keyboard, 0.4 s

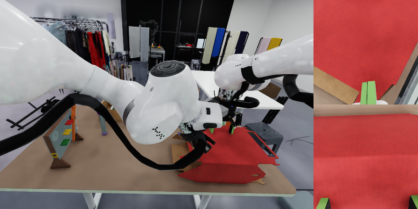R 327 410 488, -1 98 -21, 100 0 -2, 87. L 166 366 347, 41 88 25, 54 -1 -84, 0. Camera 532, 3 49 87, 100 -6 0

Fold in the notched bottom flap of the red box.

L> a8 f5 w26 i1 e10 l4 x1
